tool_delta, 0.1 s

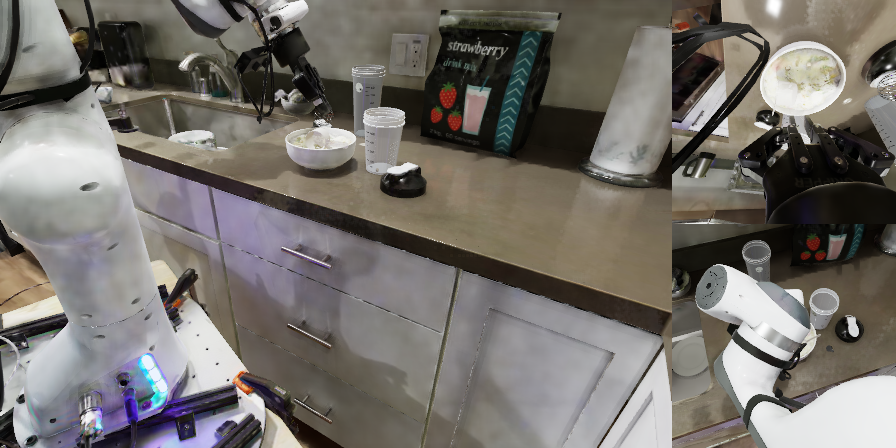R -26 214 863, 50 86 -11, 15 4 99, 21. Camera 352, 0 51 86, 100 0 0

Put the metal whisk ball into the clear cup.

R510546489488515478504
